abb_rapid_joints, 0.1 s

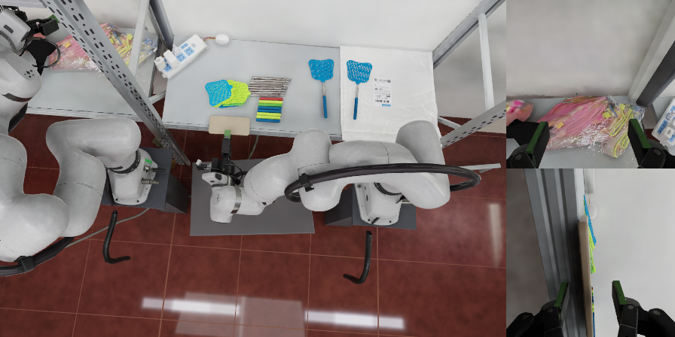R joints 99 66 3 -88 -83 83 67, 154 123 9, 100 2 1, -1 -1 100, 55. L joints 8 -68 40 -171 4 158 41, 352 684 387, 84 -1 -55, 0 -100 1, 91. Camera -275 4 1257, 23 1 -97, 8 -100 1
T_ROB_R: MoveAbsJ [99.3,65.9,2.6,-87.7,-82.8,83.3,66.6], vmax, fine, tool0;
T_ROB_R: g_MoveTo 54.7;
T_ROB_L: MoveAbsJ [7.8,-67.9,39.7,-171.4,4.3,158.3,40.9], vmax, fine, tool0;
T_ROB_L: g_MoveTo 90.7;

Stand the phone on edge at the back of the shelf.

T_ROB_R: MoveAbsJ [99.5,67.4,1.9,-86.4,-82.8,82.4,66.3], vmax, fine, tool0;
T_ROB_R: g_MoveTo 55.1;
